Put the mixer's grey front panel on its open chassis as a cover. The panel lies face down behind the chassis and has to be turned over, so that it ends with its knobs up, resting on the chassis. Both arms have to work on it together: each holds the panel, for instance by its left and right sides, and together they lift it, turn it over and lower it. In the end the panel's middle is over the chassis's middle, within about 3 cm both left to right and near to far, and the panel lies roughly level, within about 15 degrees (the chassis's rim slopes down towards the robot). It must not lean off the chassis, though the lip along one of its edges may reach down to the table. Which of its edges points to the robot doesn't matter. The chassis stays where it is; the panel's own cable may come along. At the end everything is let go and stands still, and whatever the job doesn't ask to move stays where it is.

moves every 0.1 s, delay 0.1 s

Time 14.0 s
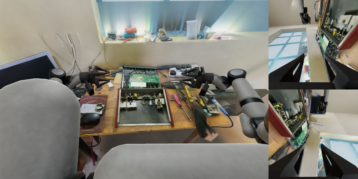C546 R562594366405517526482402499049e597577283 L465593366595516526483599501059e429577283

B519503499
B519503499
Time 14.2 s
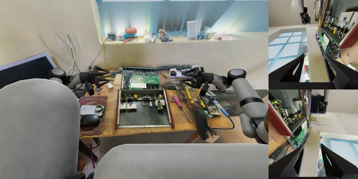C546 R562594366405517526482402499049e597577283 L465593366595516526483599501059e429577283

B519503499
B519503500
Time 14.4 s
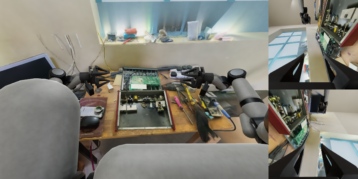C546 R562594366405517526482402499049e597577283 L465593366595516526483599501059e429577283

B519503499
B519502499
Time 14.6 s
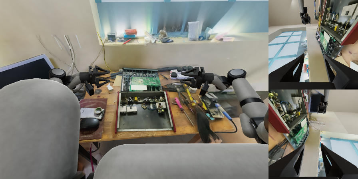C546 R562594366405517526482402499049e597577283 L465593366595516526483599501059e429577283

B519502499
B519502499
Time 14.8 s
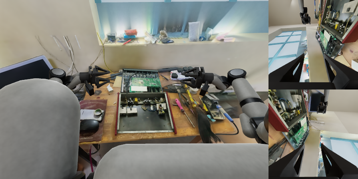C546 R562594366405517526482402499049e597577283 L465593366595516526483599501059e429577283

B519503499
B519503500
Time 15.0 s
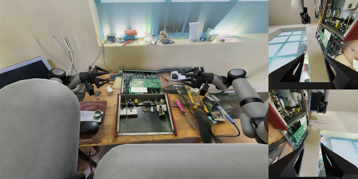C546 R562594366405517526482402499049e597577283 L465593366595516526483599501059e429577283

B519503500
B519503499
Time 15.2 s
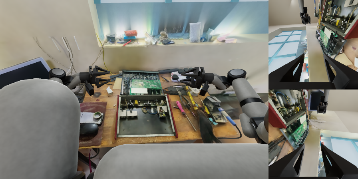C546 R562594366405517526482402499049e597577283 L465593366595516526483599501059e429577283

B518502499
B518502499
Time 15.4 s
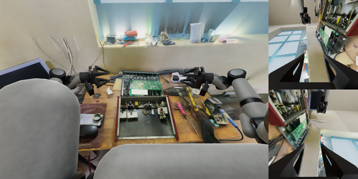C546 R562594366405517526482402499049e597577283 L465593366595516526483599501059e429577283

B518502499
B519503499
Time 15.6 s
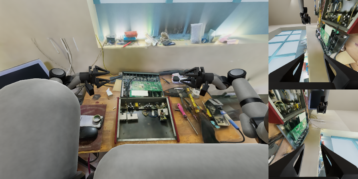C546 R562594366405517526482402499049e597577283 L465593366595516526483599501059e429577283

B519503499
B519503499
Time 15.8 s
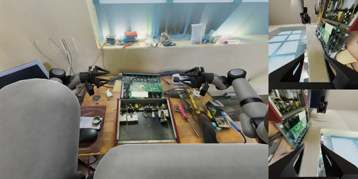C546 R562594366405517526482402499049e597577283 L465593366595516526483599501059e429577283

B519503499
B519503499
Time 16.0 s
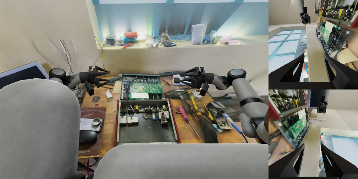C546 R562594366405517526482402499049e597577283 L465593366595516526483599501059e429577283

B519503499
B519503499
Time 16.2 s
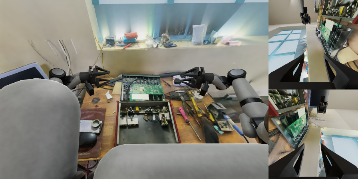C546 R562594366405517526482402499049e597577283 L465593366595516526483599501059e429577283

B519502499
B519502500
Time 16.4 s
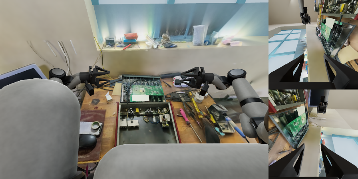C546 R562594366405517526482402499049e597577283 L465593366595516526483599501059e429577283

B519502500
B519503499
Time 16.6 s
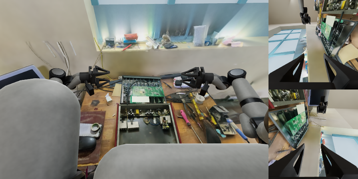C546 R562594366405517526482402499049e597577283 L465593366595516526483599501059e429577283

B519503499
B519503499
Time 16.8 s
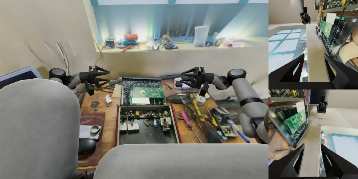C546 R562594366405517526482402499049e597577283 L465593366595516526483599501059e429577283

B519503499
B514502499
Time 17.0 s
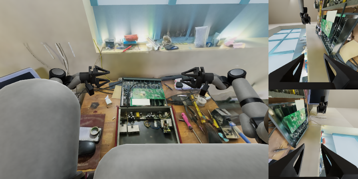C546 R562594366405517526482402499049e597577283 L465593366595516526483599501059e429577283

B509501500
hold
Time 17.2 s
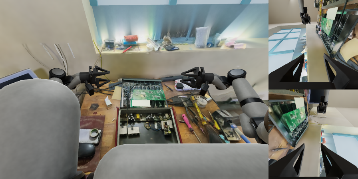C546 R562594366405517526482402499049e597577283 L465593366595516526483599501059e429577283

hold
hold
